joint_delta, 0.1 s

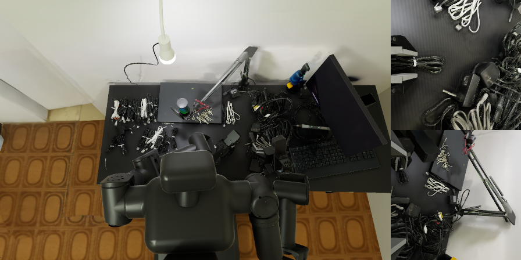R joints 54 -8 -42 -158 -23 48 31, 256 -335 257, 79 20 -58, 26 -97 1, 107. L joints -27 1 -72 -85 48 53 33, 292 -213 29, 35 -45 -82, -79 -62 1, 28. Camera -32 -32 1389, 29 0 -96, -4 -100 -1

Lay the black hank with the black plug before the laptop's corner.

L501499500502499499503503
